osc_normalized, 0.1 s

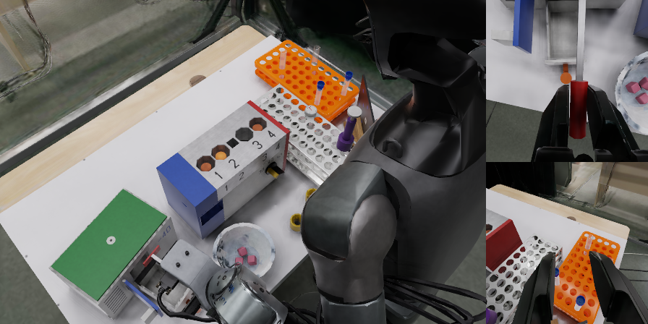R 259 -250 243, 79 49 -38, 52 -86 -2, 30. L 115 267 101, 45 9 -89, 24 -97 2, 15. Camera -75 345 773, 41 -36 -84, -66 -75 0

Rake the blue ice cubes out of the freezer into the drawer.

[0.000, 0.000, 0.000, 0.000, 0.000, 0.000, 0.27, -0.001, 0.006, -0.026, -0.002, 0.008, 0.001, 1.00]
